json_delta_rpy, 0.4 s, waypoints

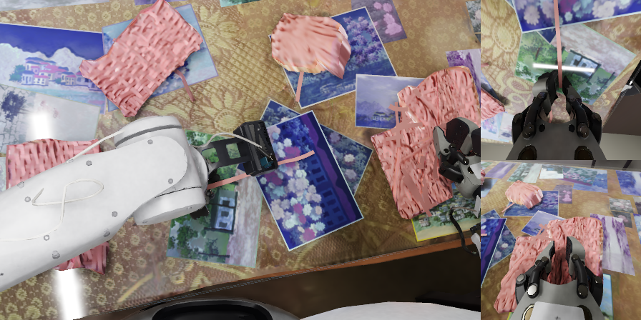R 382 -295 42, 86 31 -40, 34 -94 1, 21. L 297 86 17, 9 -29 -95, -96 -28 -1, 7. Camera 150 189 865, 21 -19 -96, -4 -98 18

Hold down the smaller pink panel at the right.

{"right": {"position": {"x": 2.8, "y": 3.6, "z": 19.1}, "rotation": {"roll": -0.1, "pitch": 1.2, "yaw": 0.8}, "grip": 0.18}, "left": {"position": {"x": 3.0, "y": -3.2, "z": 14.6}, "rotation": {"roll": 0.2, "pitch": -0.2, "yaw": 1.3}, "grip": 0.18}}
